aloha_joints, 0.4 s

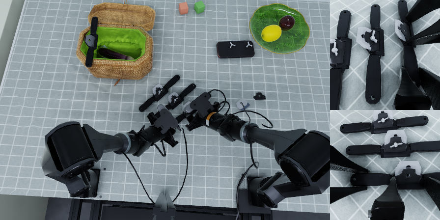R joints 39 100 -32 -12 -10 10, 265 -62 24, 46 42 -78, 67 -75 -1, 52. L joints -58 101 -27 -21 -25 11, 214 11 14, 47 -51 -72, -74 -68 0, 24. Camera -4 32 878, 30 1 -95, 5 -100 0
[-1.011, 1.771, -0.480, -0.370, -0.444, 0.199, 0.24, 0.683, 1.742, -0.560, -0.212, -0.183, 0.167, 0.52]

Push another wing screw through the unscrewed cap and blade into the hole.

[-1.011, 1.771, -0.480, -0.375, -0.434, 0.205, 0.00, 0.685, 1.688, -0.521, -0.173, -0.188, 0.129, 0.52]
